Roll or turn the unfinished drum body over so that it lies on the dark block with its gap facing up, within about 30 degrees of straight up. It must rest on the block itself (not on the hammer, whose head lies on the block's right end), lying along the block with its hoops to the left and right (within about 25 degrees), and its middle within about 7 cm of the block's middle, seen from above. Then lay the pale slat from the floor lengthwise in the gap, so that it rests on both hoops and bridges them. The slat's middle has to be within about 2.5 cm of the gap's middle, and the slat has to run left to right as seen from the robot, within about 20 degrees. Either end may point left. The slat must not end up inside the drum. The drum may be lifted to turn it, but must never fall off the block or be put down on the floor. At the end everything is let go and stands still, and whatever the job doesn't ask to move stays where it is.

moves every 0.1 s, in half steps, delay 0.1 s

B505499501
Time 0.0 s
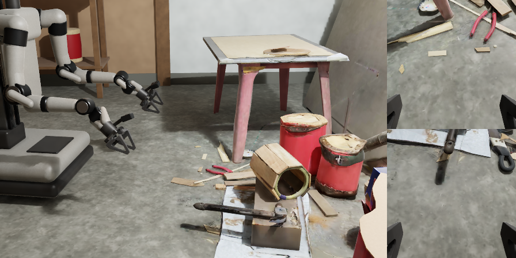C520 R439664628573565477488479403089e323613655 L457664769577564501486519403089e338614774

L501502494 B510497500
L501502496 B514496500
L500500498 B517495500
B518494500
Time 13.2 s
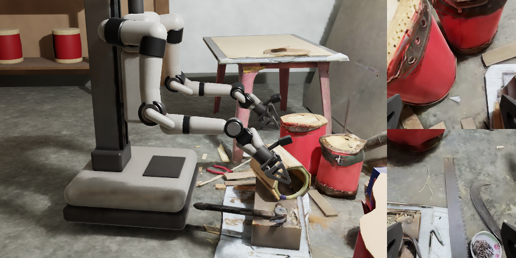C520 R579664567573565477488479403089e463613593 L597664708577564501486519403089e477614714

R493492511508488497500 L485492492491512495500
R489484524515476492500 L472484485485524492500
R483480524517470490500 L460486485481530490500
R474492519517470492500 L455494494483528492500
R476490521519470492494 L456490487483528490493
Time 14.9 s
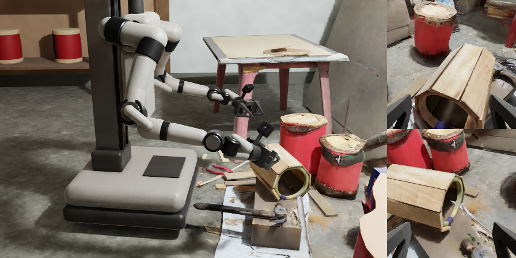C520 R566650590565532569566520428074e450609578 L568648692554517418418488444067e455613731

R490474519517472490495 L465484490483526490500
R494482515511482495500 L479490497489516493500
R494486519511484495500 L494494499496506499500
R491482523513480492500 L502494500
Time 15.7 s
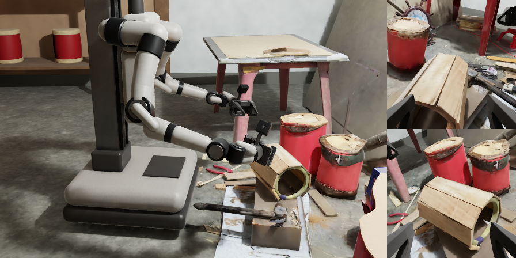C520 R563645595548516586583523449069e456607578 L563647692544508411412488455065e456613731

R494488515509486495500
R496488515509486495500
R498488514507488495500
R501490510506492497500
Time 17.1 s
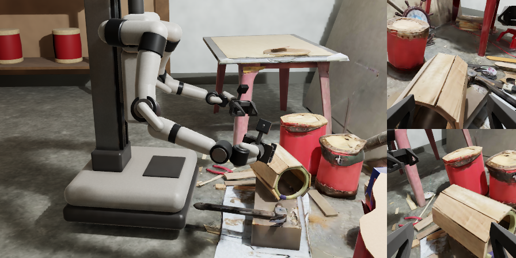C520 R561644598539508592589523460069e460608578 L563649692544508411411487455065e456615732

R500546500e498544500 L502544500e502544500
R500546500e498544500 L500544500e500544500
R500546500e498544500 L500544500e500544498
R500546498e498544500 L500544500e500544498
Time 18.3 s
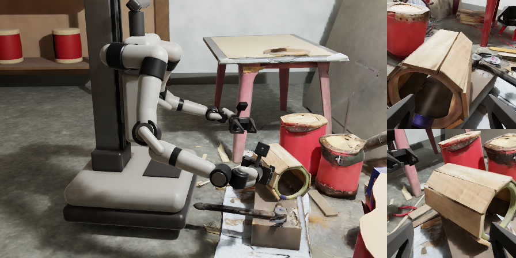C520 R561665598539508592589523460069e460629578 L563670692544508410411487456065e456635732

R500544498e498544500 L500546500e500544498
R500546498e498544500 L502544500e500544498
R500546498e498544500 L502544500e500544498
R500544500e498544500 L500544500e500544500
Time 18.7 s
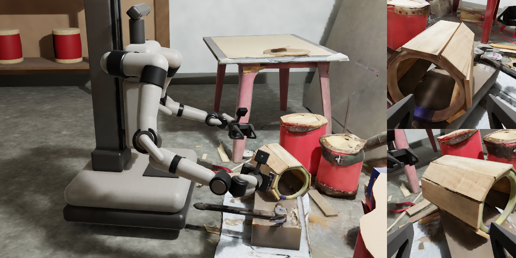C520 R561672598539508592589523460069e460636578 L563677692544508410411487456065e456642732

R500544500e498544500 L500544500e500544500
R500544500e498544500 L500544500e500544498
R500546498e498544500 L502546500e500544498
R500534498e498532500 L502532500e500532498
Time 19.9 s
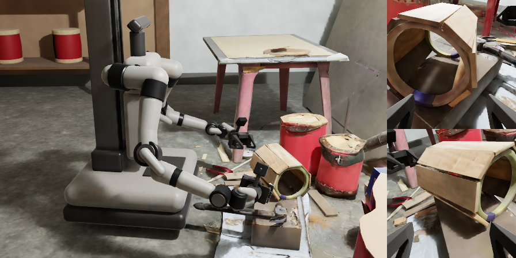C520 R562682599539507592589522461069e460646579 L563687692543508410411487456065e456652731

R499510496e496510497 L502508500e500510500
R499510496e496510497 L502510500e498512500
R499510496e495512495 L502510500e498512502
R499508496e495514495 L502508498e498514502
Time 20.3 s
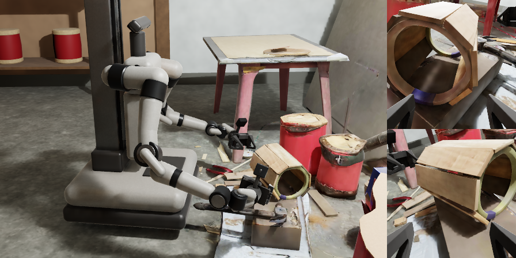C520 R561683599539507592589523460069e460646579 L563688692544508410411487456065e456653731

R499510496e496512497 L500510498e498514502
R499508496e498508498 L502508500e500508500
R499506496e498504498 L502506502e500506500
R500506498e496504497 Le500506500
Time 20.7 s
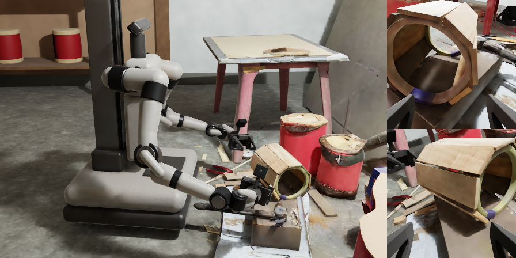C520 R561683599539507592589522461069e460648579 L563688691543508410411487456065e457655730

R499506496e496504497 Le498506500
R499504496e496504499 L500504500e498504500
R500504498
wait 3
L502512471486504500500
L501522443472510502500
L499518446474510503500
L506508449474508501500
L509508444468510500500
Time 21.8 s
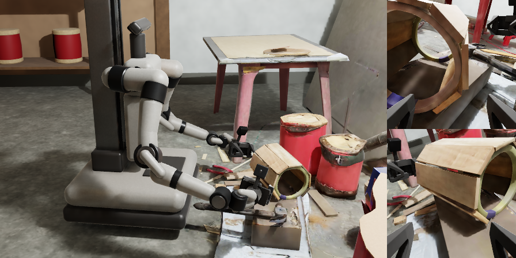C520 R562683599539507592589522461069e460648579 L562693683539496408410479463065e461657725

L508506453476508501500
L510498448486504500500
L514492454492502499500
L516494454494502499500
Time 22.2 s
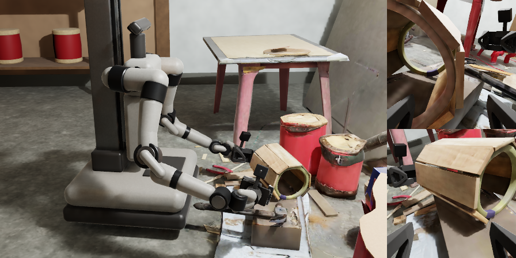C520 R562683599539507592589522461069e460648579 L564694673535483408408473470065e467658717

L508498469
L507500479
L507500479
L509498475
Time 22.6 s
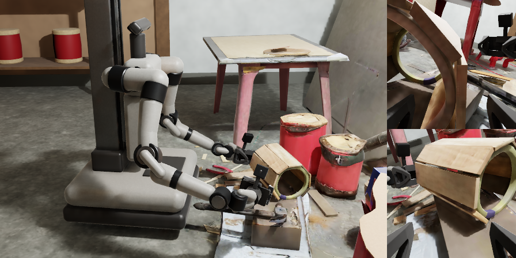C520 R562683599539507592589522461069e460648579 L566693668535482408408473471065e469658715

L509496479
L508498483
L506500483
L504502483
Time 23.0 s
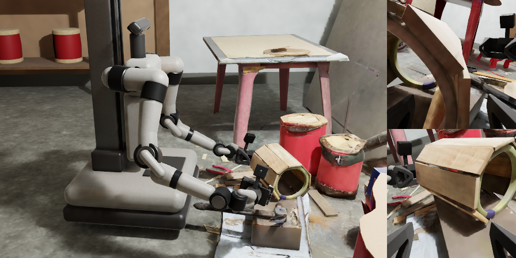C520 R562683599539507592589522461069e460648579 L567692665535481408408474471065e471658713

L504500483
L504502487
L501502492500500500460
L501502496500500500460
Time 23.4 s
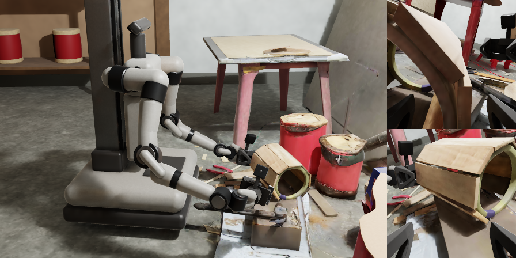C520 R562683599539507592589522461069e460648579 L568692662535481408408474471058e471658712

L499502496500500500460
L499502496500502500470
L500504500500500500474
L498504500500500500475
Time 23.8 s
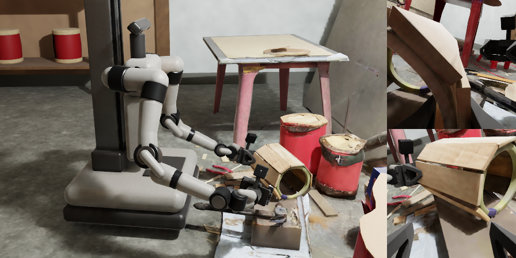C520 R562683599539507592589522461069e460648579 L569691662534481408408475471026e471658713

L498506500500500502475
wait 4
L502482502499504506490
L502460502496508513490
L503444506493514523490
L505432507491520527490
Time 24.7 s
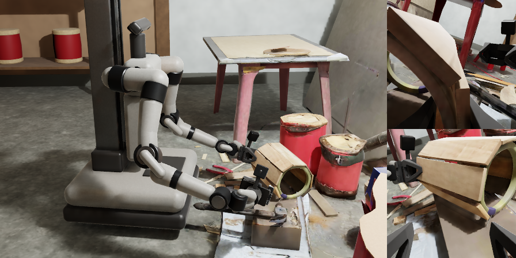C520 R562683599539507592589523461069e460648579 L569688662534483407410466473026e471657716

L508432503492522529490
L514428502491520527490
L518436500491520527490
L518444498491520527490
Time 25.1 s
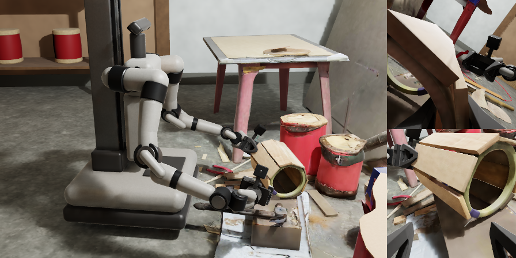C520 R562683599539507592589523461069e460648579 L571679664525487404421440487025e475653724

L520454497493520527490
L520462495494520529490
L522468495494520529490
L521472493494520531490
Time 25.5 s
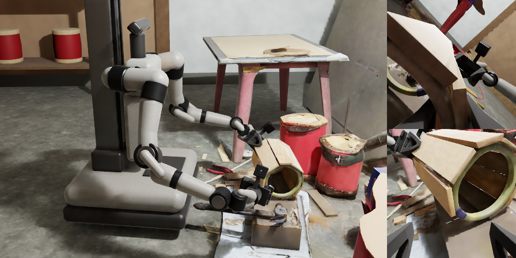C520 R562683599539507592589522461069e460648579 L574675664517491402433426495025e483647726

L525476489494520531490
L524480485494518531490
L516478486496512517490
L508486487495508507490
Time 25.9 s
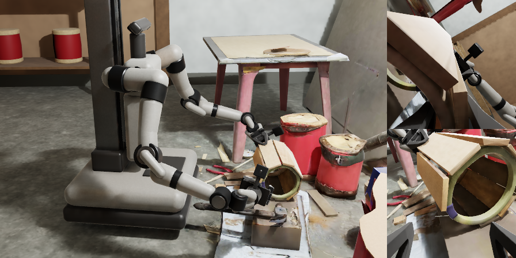C520 R562683599539507592589523461069e460648579 L579675664509494401453412501025e497638723

L505496489495506505490
L507498489495504505490
L504502487499504504490
L502506488497504504490
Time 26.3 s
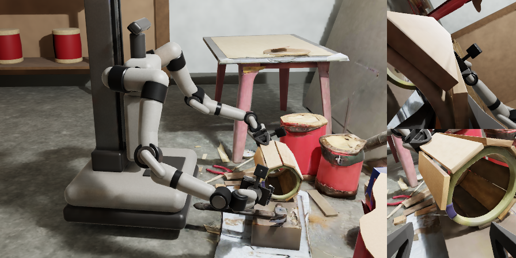C520 R562683599538507592589523461069e461648579 L580675664508493401457410503025e501634720

L501510488499506504490
L499508488498506502490
L498502486498504500530
L497502488498502500530
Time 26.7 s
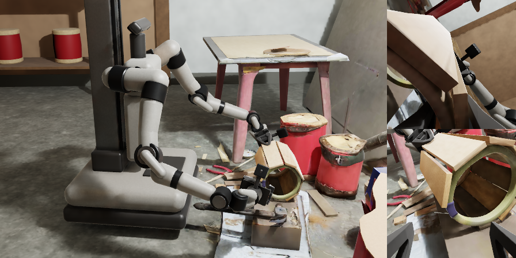C520 R562683599538507592589523461069e461648579 L581675664506492400459409505027e505631718

L497502488498502500526
L498500496498500500508
hold
hold
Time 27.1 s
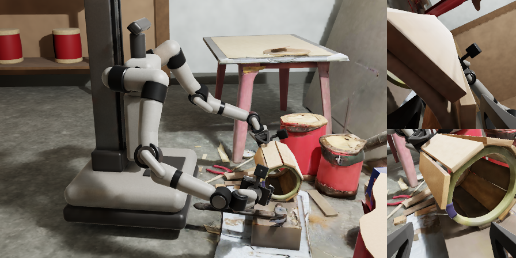C520 R562683599538507592589523461069e461648579 L580676663505492400459409505053e505631717

hold
L502496498
hold
hold
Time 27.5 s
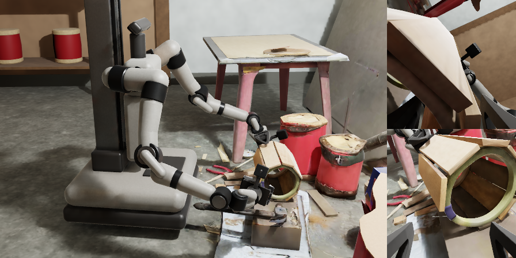C520 R562683599538507592589523461069e461648579 L580676663505492400459409505053e505632717

hold
hold
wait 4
R504508520504494503500 L496506531
R511516539507486507500 L489510560
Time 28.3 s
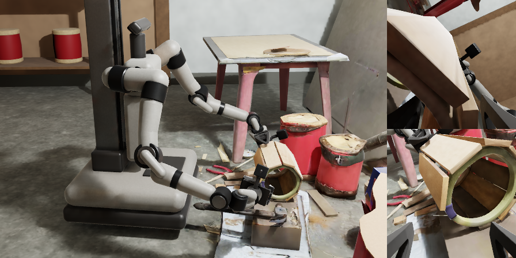C520 R562684599539507592589524461069e462647580 L580676663505490401459409507053e504631718

R515516557509480509500 L488516580
R513502543506486503500 L493518555
R516502546508484503500 L493516543514492502500
R516514560511478509500e584464526 L489512542522488501500
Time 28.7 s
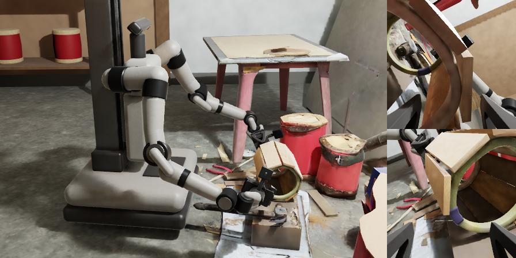C520 R564687606529504596591531471069e471645583 L578678673507494400459409503053e502631723

R515510557509482507500e573464521 L487512540516490502500
R519494558504490499500 L481530541521488505500
R521490556501494496500 L479532539529482508500e441516556
R516498564 L477522545533480506500e433514559
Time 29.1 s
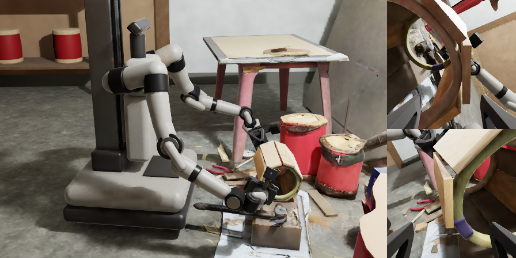C520 R566689616521500598591536480069e479642586 L576680678514507401461409488053e494634732

R513504569 L478524551535478506500
R508502551 L480522549535478506500
R506500535 L471530542533480508500
R501504522500500500460e501496496 L471532542533482508505
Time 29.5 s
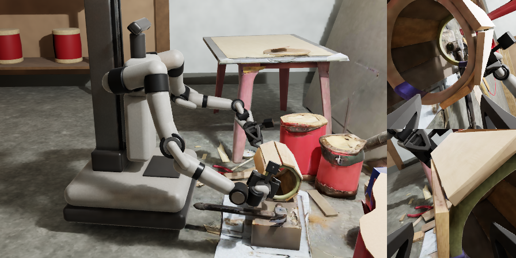C520 R570688626520499598592534481069e481642589 L573682688530533410468415458053e480638740

R496508513500500502460e503494494 L475526543533480508505
R499504504500500500460 L479522543533480506500
R503498494498500498466 L477522539531480506500
R501502494498500500473 L476524537531480506500
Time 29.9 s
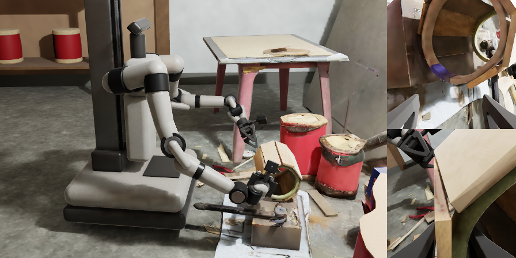C520 R569688629519499598592535483027e481642589 L569685697540554426478427435057e471642741

R499508494498500500474 L476522537531480506500
R498508496498500500474 L476520537531480506500
R500506496 L479520539531480504500
R501504496 L480518537531480504500
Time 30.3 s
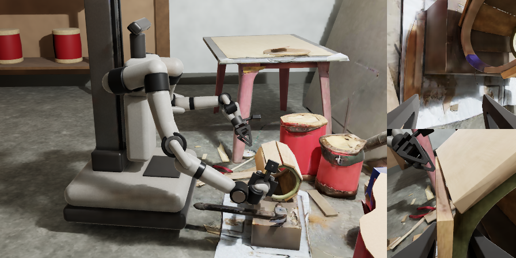C520 R569688629518499598592535483027e482641589 L566688704547568444489441420057e465647738

R502502498 L479518539531480506500e478542452
R500504498 L479516539531480506505e490572382
R500504498e505492491 L483518538531478504505
Re505490491 L483518526525476503500
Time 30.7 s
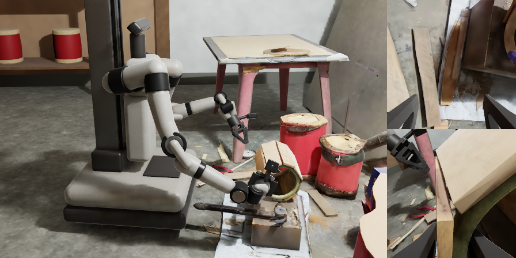C520 R569689629518499598592535483027e482641589 L561691714550582472505465407061e462656724

R500506496 L482516532529478503500
L480516537529480505500
L482514532525482505500
L485512526521486504500
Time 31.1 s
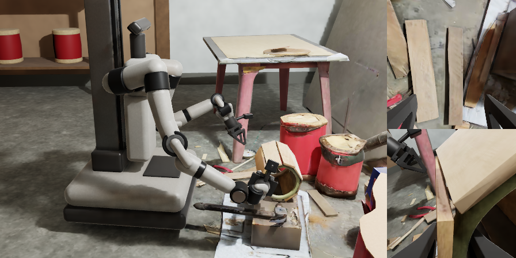C520 R569688629518499598592535483026e483640588 L558693721552586496519484403061e460662710

L489510511510492503500
L490510513508494503500
L490508517510492503500
L490510515512492503500e499506472
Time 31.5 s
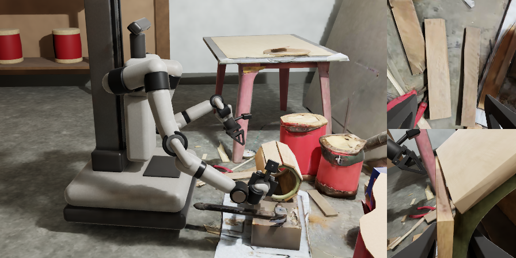C520 R569688629518499598592535483026e483640588 L557694723551586504524491403061e460663706

L490510515512492503500
L489510511510492503500
L490508513510494503500
Re505492495 L493506509506496503500
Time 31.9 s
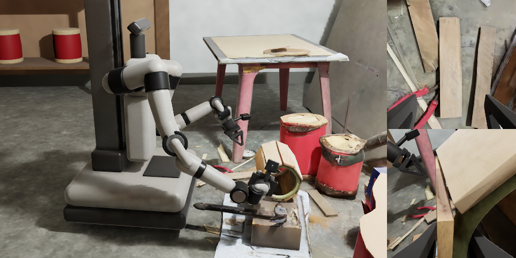C520 R569688629518499598592535483026e483640588 L555695725549586513528498404061e459663702

R500504498e505492495 L497504506e502502486
R500506498 L498502504e503502488
hold
hold
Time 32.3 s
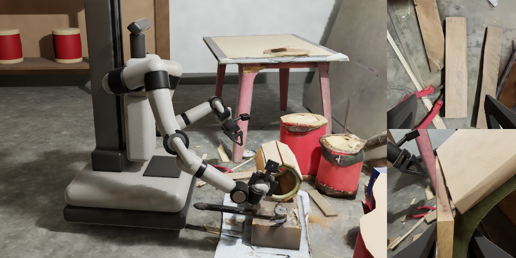C520 R569688629518499598592535483026e484639588 L555695726549586515529500404061e459663701

hold
hold
R500504500
R500504500
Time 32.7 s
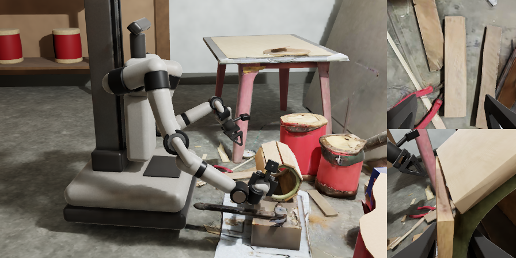C520 R569688629518499598592535483026e483639588 L555695726548586515529500404061e459663701

R500504500
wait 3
R500482502501504510490
R501462506504506518490
R498450504505506526490
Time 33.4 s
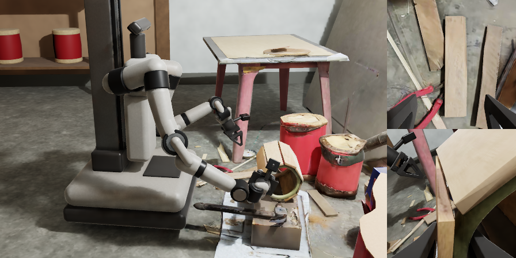C520 R570686629522501597588542479026e481638584 L555695726548586515529500404061e459663701

R497446512510504529490
R498446520512504531490
R503442524514504531490
R503444524516504528490
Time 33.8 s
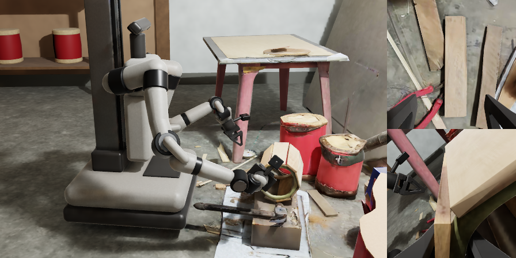C520 R569681628531504595572565474023e475635575 L555695726548586515529500404061e459663701

R505442528518502528490
R508444529520502528490
R510442533521502526490
R512444533523502525490
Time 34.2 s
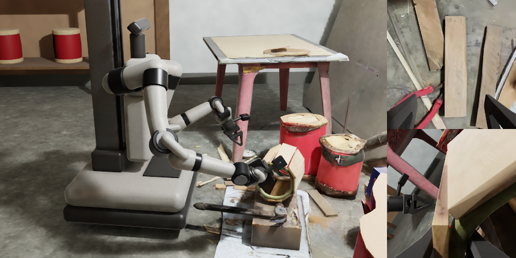C520 R570678628537506593553580474023e474633573 L555695726548586515529500404061e459663701

R514446533523502525490
R518450528523502525490
R519454526525504523490
R519460526525504525490e519512524
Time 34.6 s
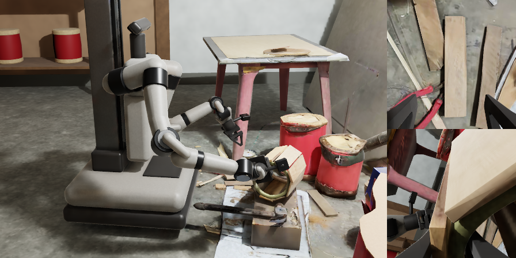C520 R572675629541506591531593479022e476632573 L555695726548586515529500404061e459663701

R517468526526504527490
R515476526527504527490
R513484527528502527490
R514494529526502527490
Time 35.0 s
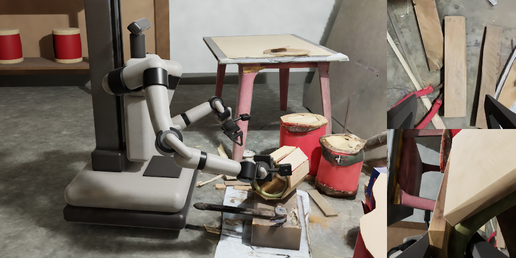C520 R576673627547504588509599490022e479633576 L555695726548586515529500404061e459663701

R514500529524502527490
R508496529518500516490
R502498534513496506490
R498504534510494503490
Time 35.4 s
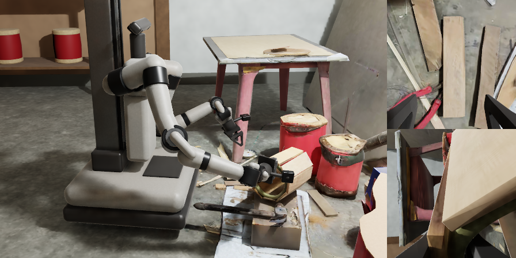C520 R579673626551502586493600501022e483632580 L555695725548586515528500404061e460663701

R498508533508494503490
R498512533506494503490
R496514535506496503490
R496518535507496505490
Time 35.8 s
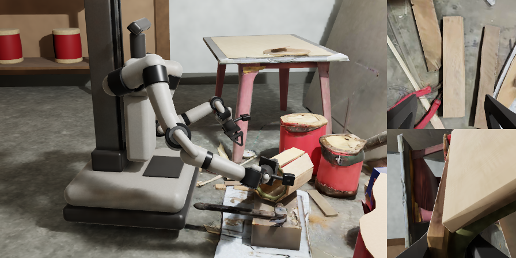C520 R580675625552500586490599506022e486631582 L555695725548586515528500404061e460663701

R494520533507496505490
R494516533502494502533
R491514536500492500533
R492506533504494499528
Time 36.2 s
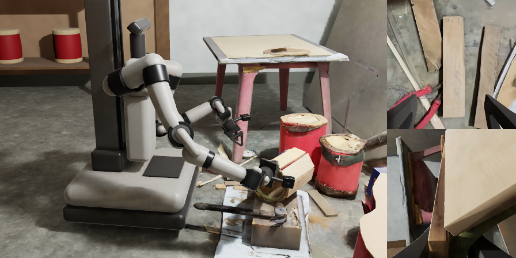C520 R579678626551502586486599506036e488631584 L555695725548586515528500404061e460663701

R503484524507498495508
R505482522507498495500
R501486522505496495500
R502488518506498497500
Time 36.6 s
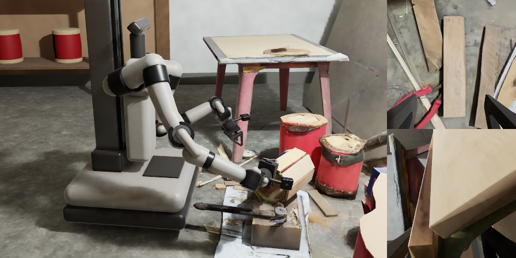C520 R579679628550503587486599505053e488631585 L555695726548586515529500404061e459663701

R504490512
R501496506
hold
hold
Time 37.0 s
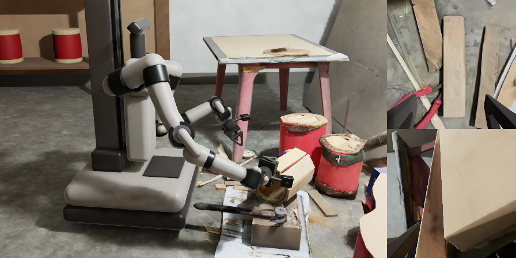C520 R579678630549501587487599507053e487632584 L555695726548586515529500404061e459663701

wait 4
R481502476
R460500455
R447510434
R464516450
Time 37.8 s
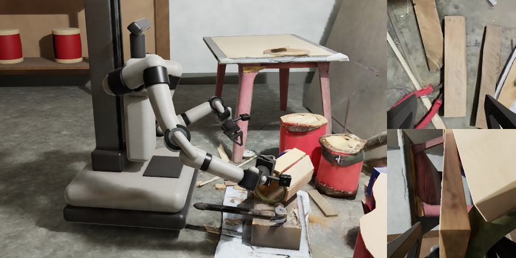C520 R574676625549499587488599508053e483633580 L555695726548586515529500404061e459663701

R469516463491500495500
R464508470490500487500
R469512476483500478500
R477526479477502475500
